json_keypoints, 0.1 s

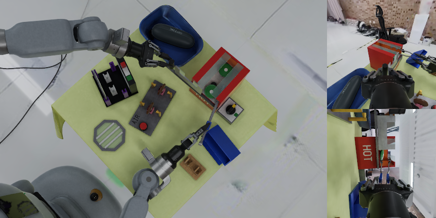R 640 -160 100, 99 -3 11, -11 -5 99, 34. L 691 74 181, 52 -67 -53, -79 -61 0, 19. Camera 361 -228 1448, 15 16 -98, 72 -69 0
{"right": {"points": [520.8, -156.6, 87.1, 643.0, -158.8, 73.6, 637.1, -161.4, 126.7]}, "left": {"points": [628.4, 154.2, 244.2, 675.6, 61.7, 180.9, 706.4, 85.7, 180.9]}}

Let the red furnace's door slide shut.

{"right": {"points": [520.8, -156.5, 87.2, 642.4, -159.1, 79.0, 637.7, -161.1, 121.2]}, "left": {"points": [628.3, 173.6, 244.6, 678.3, 83.5, 180.8, 704.0, 103.7, 180.9]}}
